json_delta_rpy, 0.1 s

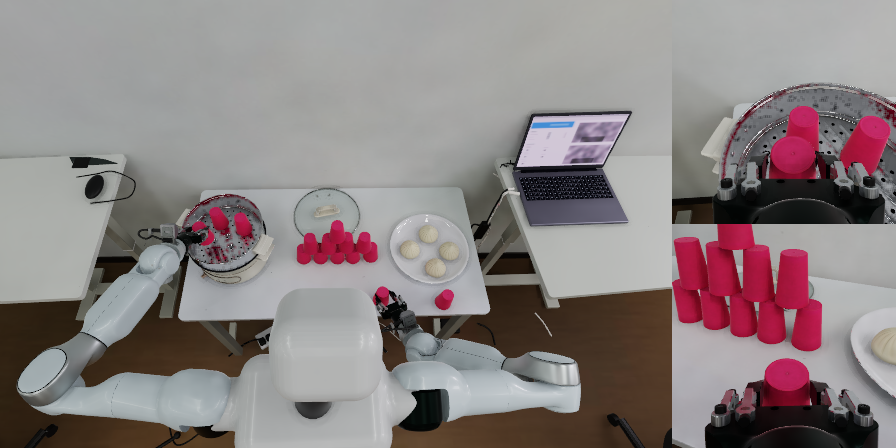R 393 -222 94, 80 28 -53, 33 -94 0, 47. L 593 411 264, 75 -8 -66, -9 -100 2, 47. Camera -93 -48 1414, 51 -1 -86, -3 -100 -1

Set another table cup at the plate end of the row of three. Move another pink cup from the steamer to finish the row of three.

{"right": {"grip": 0.44}, "left": {"position": {"x": 0.2, "y": -1.2, "z": 0.7}, "grip": 0.44}}
